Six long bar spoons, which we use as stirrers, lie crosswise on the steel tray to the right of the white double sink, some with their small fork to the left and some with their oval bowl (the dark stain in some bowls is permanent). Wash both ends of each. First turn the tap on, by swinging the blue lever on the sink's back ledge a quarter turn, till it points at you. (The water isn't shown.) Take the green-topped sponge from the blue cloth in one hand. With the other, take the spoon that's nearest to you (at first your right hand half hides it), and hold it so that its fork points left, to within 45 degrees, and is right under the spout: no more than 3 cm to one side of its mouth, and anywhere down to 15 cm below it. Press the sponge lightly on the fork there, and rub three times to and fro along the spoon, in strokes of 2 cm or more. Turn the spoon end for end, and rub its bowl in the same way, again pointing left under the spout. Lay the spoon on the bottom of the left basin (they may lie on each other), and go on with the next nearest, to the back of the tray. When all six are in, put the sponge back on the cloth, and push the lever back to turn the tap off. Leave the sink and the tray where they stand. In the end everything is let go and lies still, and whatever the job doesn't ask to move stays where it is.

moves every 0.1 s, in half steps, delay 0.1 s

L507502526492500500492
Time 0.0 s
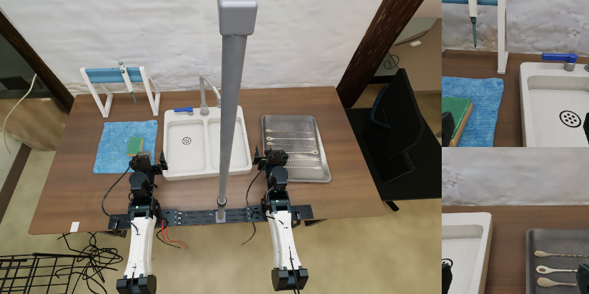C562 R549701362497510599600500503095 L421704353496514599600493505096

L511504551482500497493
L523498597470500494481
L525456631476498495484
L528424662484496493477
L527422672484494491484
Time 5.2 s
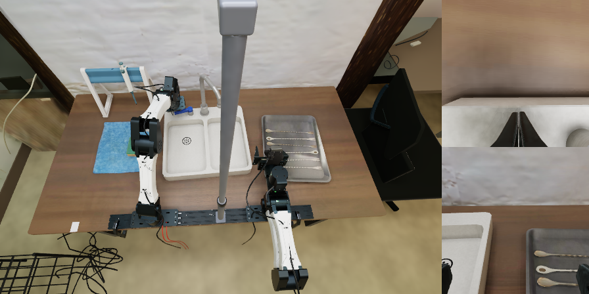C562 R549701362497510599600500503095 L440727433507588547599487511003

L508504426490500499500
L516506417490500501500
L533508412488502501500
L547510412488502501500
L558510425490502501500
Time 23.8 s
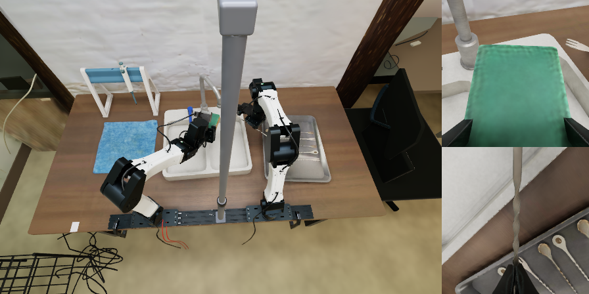C562 R536710393500600501554499584005 L483701387531552580595489471057

R445490523496394498497
R472496503494436498497
R495500484492468498497
R501498488494484500497
R498498494498492502497
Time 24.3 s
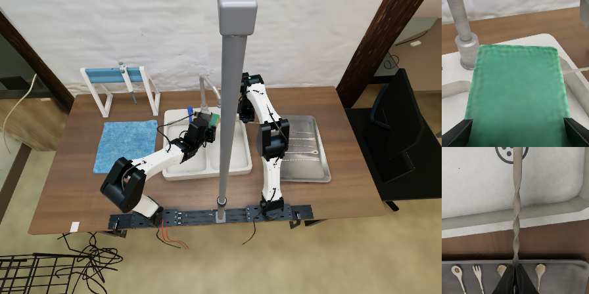C562 R526709398500600500504500600005 L483701387531552580595489471057

R496498496
R496500498
R496500498
R496498498
R496498498
R496498498
R496500498
R496498498
R496500498
R496498498
R496500498
R496500498
R496498498
R496498498
R496498498
R496498498
R496498498
R496500498
R496500498
R496500498
R496500498 L526540499498502494490
L550580501497502490490
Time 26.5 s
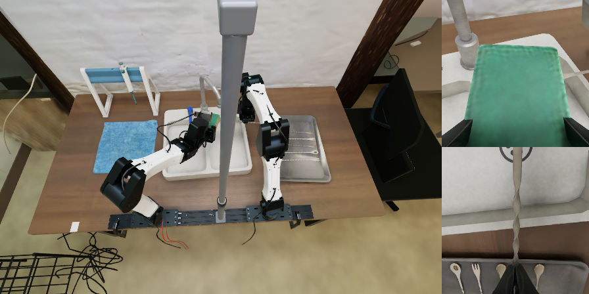C562 R526709397501600499502501600005 L483701387531551580595488471057

L578586498494502492490
L589578491494500496490
R492498496 L530550492
R486496495500498506497 L477550489492502502490
R482496497500498506497 L423556488488502505490
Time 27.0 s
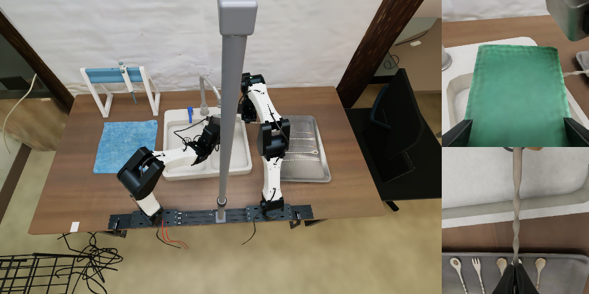C562 R529709398503600499503501600005 L496708389534546582594483470057

R484496497500498506497 L399558487486502507490
R488496499 L445556483483502511490
R494496500 L509552478483504513490
R496496500 L559546475485506513490
R498496502 L585542476485508513490
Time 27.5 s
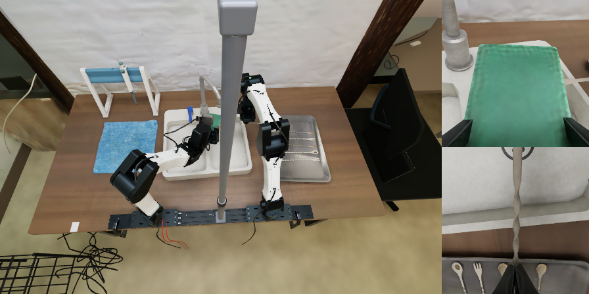C562 R527709397501600498502502600005 L489708390533544584594481472057

R498496504 L525552479483506513490
R496496504 L459560484481502513490
R496496504 L411566485481500513490
R496496504 L387568486481500513490
R498496504 L439564483483500515490
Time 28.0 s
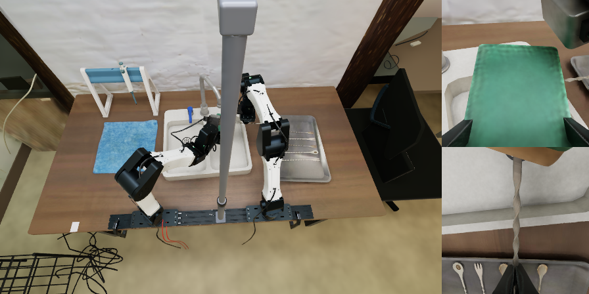C562 R527709397500600498502502600005 L493707389536543583593480469057

R498496504 L507554478483504515490
R498496504 L561546473485508513490
R498496504 L585544474483508511490
R498496504 L525552479483506511490
R498496504 L459560484483502513490
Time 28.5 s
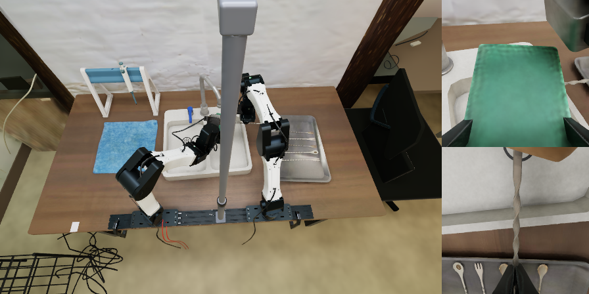C562 R527709397500600498502502600005 L497707389535543583593482470057

R498496504 L411566485483500513490
R498496504 L387568484481500513490
R500496504 L439564485481500515490
R500496504 L507554478483504515490
R500496504 L561546475483508513490
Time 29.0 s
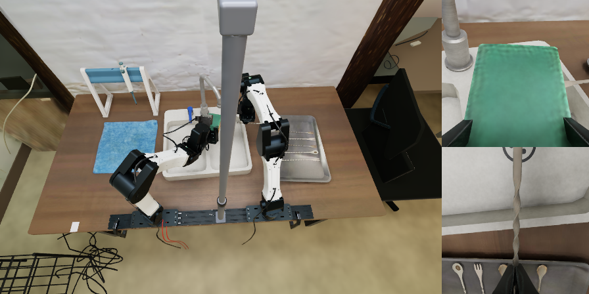C562 R527709397500600498502502600005 L486708390533544584594480473057

R500496504 L585544474483508513490
R500496504 L527552479483506511490
R500496502 L459562482483502513490
L409534485483500513490
L387504484481500515490
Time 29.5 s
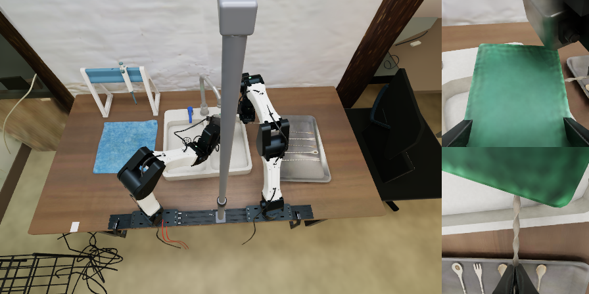C562 R526709397500600498502502600005 L497706389538543582593480468057

R500498500502534500497 L405468485481500515490
R502500500500568498497 L445434481485506511490
R504500500500610498497 L481456479488510509490
R504500500500640498497 L493486482490510509490
R504500500500660498497 L493522480487508511490
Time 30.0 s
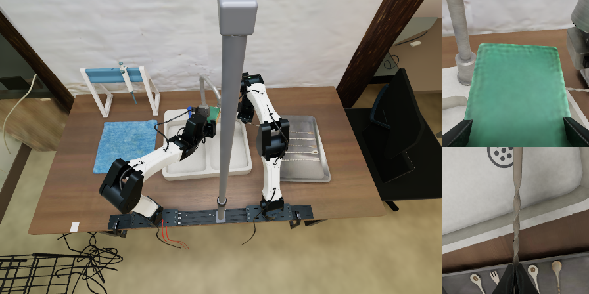C562 R526709397499600499533501595005 L484694390534545582594481472057

R504500500500670498497 L493532482487506511490
R506500500498674496497 L495524486492506508490
R506500500498678496497 L495518490494504506490
R506500500498678496497 L494516492494504504490
R506504498498678496497 L494514492494504504490
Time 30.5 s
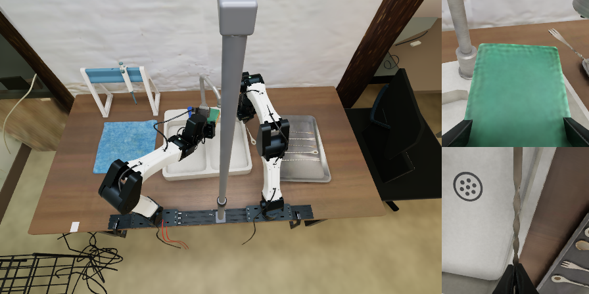C562 R526708398498600500597502524005 L483695388533549581594483472057

R508506496498680496497 L494516492494504504490
R508506498498680496497 L499518490496504504490
R510506499496680496497 L501524490496504504490
R510506499496680494497 L500530492496504504490
R510506499498664494497 L500538492496504504490
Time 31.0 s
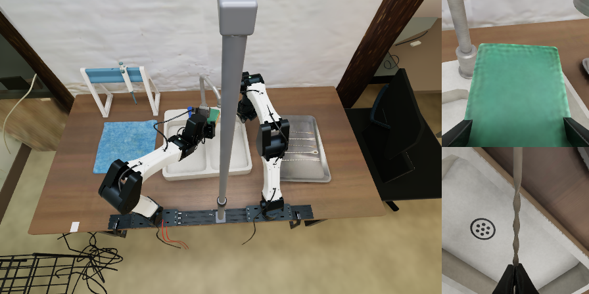C562 R525708398497600499568501427005 L483695388533549580594483472057

R512506499498650492497 L500548492494504504490
R512506499498604492497 L498548492494504506490
R514506499498564492497 L498542492494504506490
R514506499500534492497 L499532490494504504490
R512506499500518492497 L499530490494504504490
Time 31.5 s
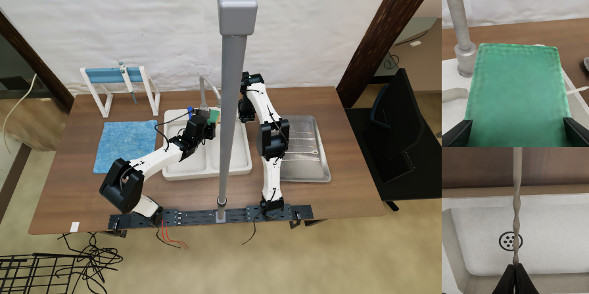C562 R525708397497600499505499400005 L483697389533549581594482472057

R512506499500510492497 L499532490494504506490
R514506497500506492497 L499532490494504506490
R514506497498504492497 L499532490494504506490
R514506497498504492497 L499532490494504506490
R512506497498504492497 L499532490494504506490
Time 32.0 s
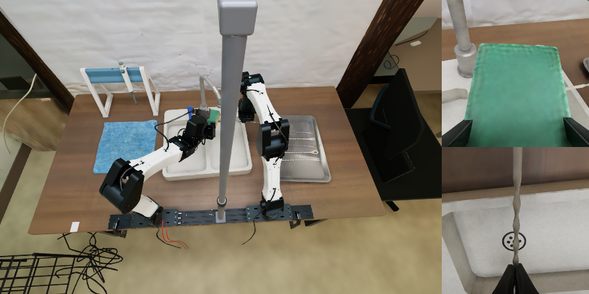C562 R525708398497600499500499400005 L483697388533549581594482471057

R512506497498504492497 L498528492494504504490
R512506497498502492497 L500520494
R514506497498502492497 L502510496
R514506497498502492497 L502504498
R514506497498502492497
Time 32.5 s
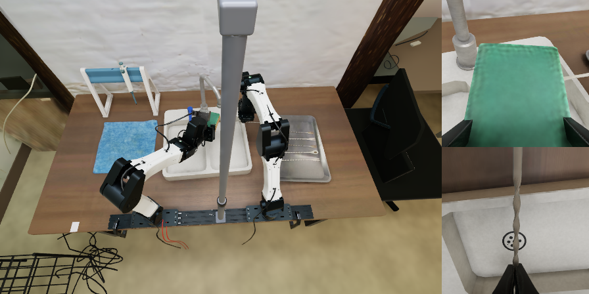C562 R525708398497600499500499400005 L483701387534551579594483471057

R512506497498502492497
R512506497498502492497
R512506497498502492497
R514506497498502492497
R514506497498502492497
R512506497498502492497
R512506497498500492497
R512506497498500492497
R512506497498500492497
R512506497498500492497
R512506497498500492497
R512506497498500492497 L522540499
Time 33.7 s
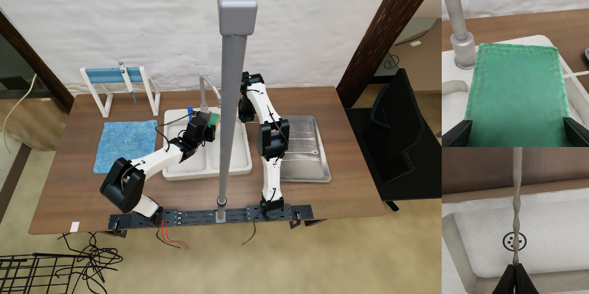C562 R525708398497600499499499400005 L483701387534552579594483470057

R510506497498500494497 L548580496500500498490
R508506496 L576582496
R504504496 L590550499500496496490
R486498497500500508497 L534532498498496498490
R470496494499498516497 L480528495494498498490
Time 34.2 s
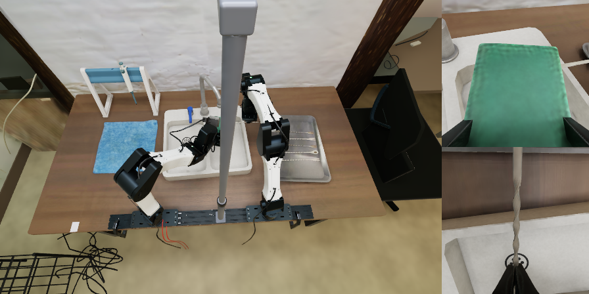C562 R532709398508600499497499400005 L493711388534549581594484470057

R464496494499498518497 L432530493492500500490
R466494496499498518497 L410532491490502501490
R472492499501498516497 L454528492490500505490
R480492499501498512497 L512526491488500509490
R484492499501498510497 L559520487488500509490
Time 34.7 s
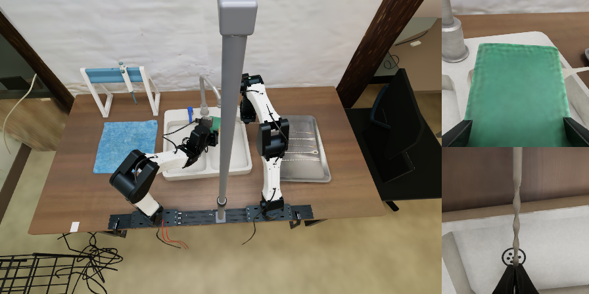C562 R529710397505600498498498400005 L487711388536546581593480470057

R484492499501498510497 L585516486488500509490
R482492499501500512497 L529524487488500507490
R482492499501500512497 L464532490488498507490
R482492501501500512497 L414538494488496507490
R482492501501498512497 L392540494488496507490
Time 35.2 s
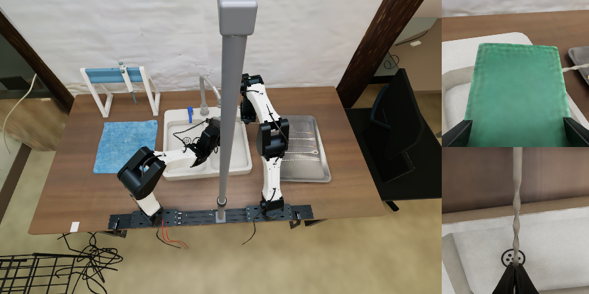C562 R529710397506600498498498400005 L496710387539545580592480467057

R484490503503498510497 L444536493488496509490
R486490503504498508497 L509528488488498509490
R486490501504500508497 L559522487488500509490
R486490501503500510497 L585516488488500509490
R484490501501500512497 L529522489488500507490
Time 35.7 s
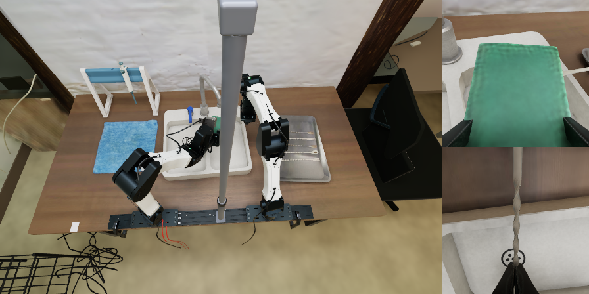C562 R529710397506600498498498400005 L492711388536546581593481469057

R484490501501500512497 L464530490488498507490
R482490503503498512497 L414538494488496507490
R482490503503498512497 L392538494488496507490
R484490503503498510497 L446534493488496509490
R486490503503500510497 L511528489488498509490
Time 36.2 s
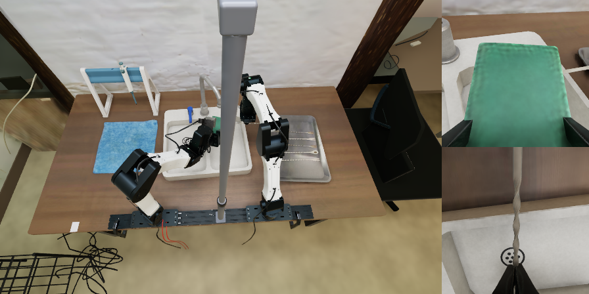C562 R529710397505600498498498400005 L488711388537545581593479469057

R486490501504500508497 L561520485488500509490
R486490501503500510497 L585516486490500507490
R482490501501498510497 L529522489488500507490
R482490501501500512497 L462530492488498507490
R481494481505494512497 L414502496488496507490
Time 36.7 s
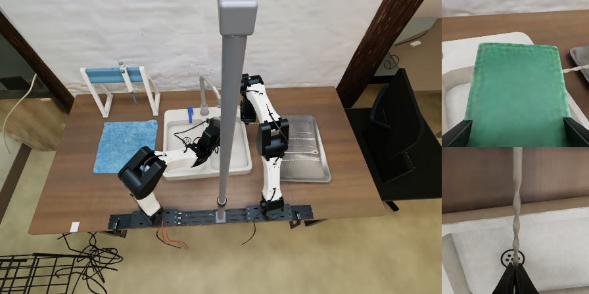C562 R529710397506600497498498400005 L497710387538546581593481467057

R482498461507488512497 L392470494488496507490
R484504413515476513497 L386448496490490507490
R484496385527466513497 L396424495494490504490
R456498376533446516497 L396434491496488504490
R429498392537430516497 L390448490494486504490
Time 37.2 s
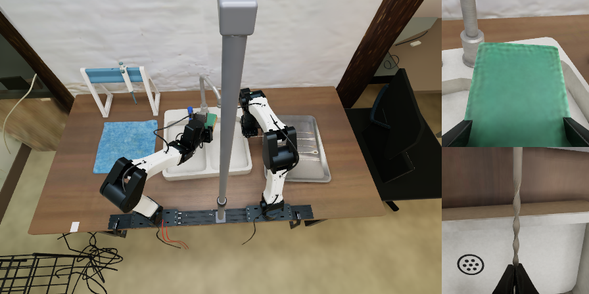C562 R530714377504600496508496400005 L478703388532549581595481474057

R383502436533408516497 L384466492494486504490
R354504464525396513497 L380480490496486502490
R332498499521392511497 L379494486496486502490
R327498511517392511497 L381504484496486502490
R322496531517396515497 L385500486496488500490
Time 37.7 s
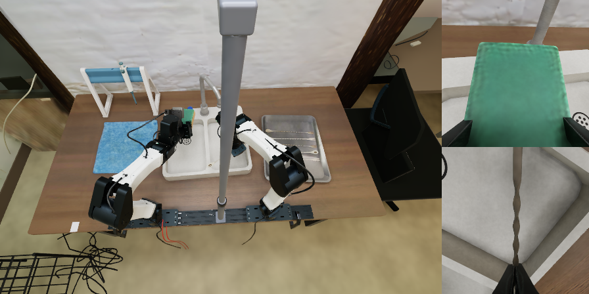C562 R507715361496599510564510424005 L453697388520550584598482488057

R320492541517400523497 L387496486498490500490
R321490549514404531497 L389494486500490500490
R321488555512408537497 L393496486500492500490
R321490559508410542497 L395496487500492500490
R319490557504410546497 L395494487500492500490
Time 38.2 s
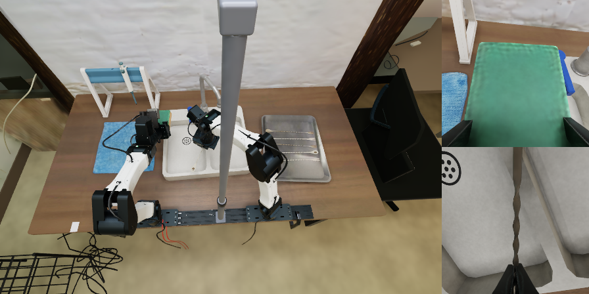C562 R475716369479597509593522472005 L428699387509552585598481501057

R317490553499410550497 L397494487502492500490
R319488545493408550497 L396496489502492500490
R379490518492432536497 L436496493
R438494489493456522497 L476494499
R492496464490474507497 L502486502504508500490
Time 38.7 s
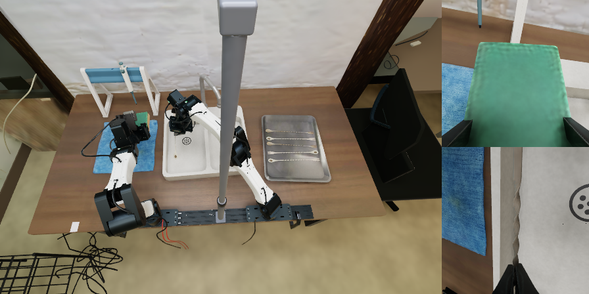C562 R443716384455589496588545515005 L406700384500552585597481512057

R493488474494484508497 L508482504504508498490
R485484485497488512497 L504482504
R482484491499492512497 L502484504
R482484493499492512497 L502482504
R482484493499494512497 L502482504
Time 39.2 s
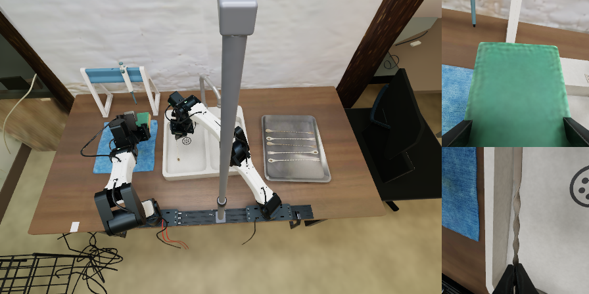C562 R444717380457590489588544519005 L407700384503552585598480509057

R482484493499494512497 L500482504
R482484493499494512497 L500482504
R482484493499494512497 L500482504
R482484495499494512497 L500482504
R484484495501494512497 L498482504
R486484499501496510497 L498482504
R488484499502496508497 L500482504
